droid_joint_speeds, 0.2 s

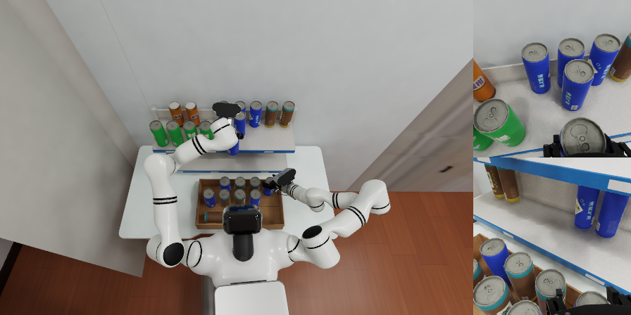R joints 40 49 -162 -126 -1 32 90, 379 -162 196, 61 39 -69, 54 -84 0, 62. L joints -110 -70 130 64 96 91 -234, 470 17 461, 55 -10 -83, -18 -98 0, 56. Camera -150 29 1319, 51 -2 -86, -5 -100 0

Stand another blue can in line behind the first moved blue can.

[-0.11, -0.13, 0.06, 0.02, 0.32, -0.17, -0.34, 0.00, -0.19, -0.30, 0.12, -0.57, 0.12, -0.09, 0.16, 0.75]
